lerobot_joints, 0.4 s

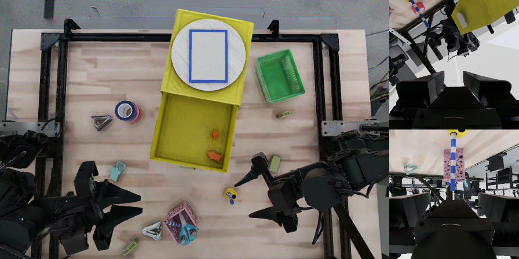R joints 20 66 24 15 -5 -1, -133 -136 150, -39 82 -43, -91 -42 2, 78. L joints -36 67 30 30 -39 27, -116 117 255, 7 -100 -7, 86 2 51, 30. Camera 1 3 699, 8 -2 -100, 0 -100 2
{"right_j1.pos": 19.9, "right_j2.pos": 65.7, "right_j3.pos": 24.5, "right_j4.pos": 14.8, "right_j5.pos": -5.1, "right_j6.pos": -1.1, "right_grip.pos": 99, "left_j1.pos": -35.9, "left_j2.pos": 66.8, "left_j3.pos": 30.2, "left_j4.pos": 30.1, "left_j5.pos": -39.3, "left_j6.pos": 26.9, "left_grip.pos": 38}

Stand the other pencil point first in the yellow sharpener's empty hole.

{"right_j1.pos": 19.9, "right_j2.pos": 65.7, "right_j3.pos": 24.5, "right_j4.pos": 14.8, "right_j5.pos": -5.1, "right_j6.pos": -1.1, "right_grip.pos": 100, "left_j1.pos": -30.9, "left_j2.pos": 61.9, "left_j3.pos": 24.1, "left_j4.pos": 29.8, "left_j5.pos": -17.7, "left_j6.pos": 26.9, "left_grip.pos": 38}
